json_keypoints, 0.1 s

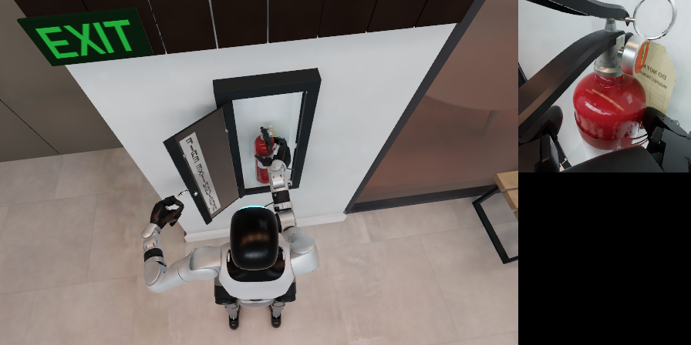R 464 -40 952, 62 74 -27, 77 -64 0, 88, tips -18 32 133, -20 135 128, -48 46 59. L 236 266 919, 16 -97 16, 99 16 -2, 0, tips -1 80 121, 1 86 128, 45 45 60. Camera -199 -20 1946, 48 1 -87, -2 -100 -2
{"right": {"points": [389.3, -128.2, 984.0, 422.3, -5.0, 951.8, 504.7, -74.2, 951.4], "thumb": [-17.8, 32.0, 133.4], "index": [-19.5, 134.6, 128.0], "middle": [-48.1, 46.0, 58.6]}, "left": {"points": [216.1, 382.3, 899.4, 245.4, 267.1, 918.5, 225.7, 263.9, 918.8], "thumb": [-0.9, 80.1, 121.2], "index": [0.6, 86.2, 127.8], "middle": [45.4, 45.4, 60.1]}}

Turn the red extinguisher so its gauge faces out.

{"right": {"points": [388.6, -131.5, 981.2, 420.1, -6.7, 948.5, 506.5, -81.0, 946.7], "index": [-19.5, 134.4, 128.0]}, "left": {"points": [216.1, 382.4, 899.6, 245.4, 267.1, 918.4, 225.7, 263.9, 918.7], "thumb": [-0.9, 80.2, 121.2], "index": [0.6, 86.3, 127.9]}}
